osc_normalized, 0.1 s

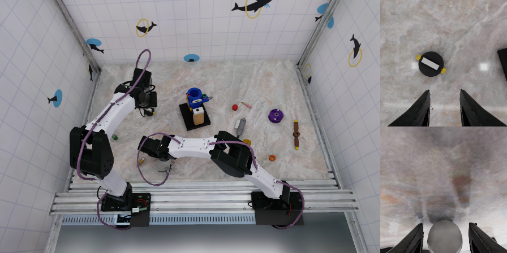R 238 149 18, 51 9 -86, 5 99 13, 42. L 402 220 154, 51 1 -86, 2 -100 0, 28. Camera -174 2 945, 49 4 -87, 0 -100 -4

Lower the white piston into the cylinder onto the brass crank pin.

[-0.002, 0.002, -0.001, 0.000, 0.000, 0.000, 0.09, 0.000, 0.000, 0.000, 0.000, 0.000, 0.000, 0.40]
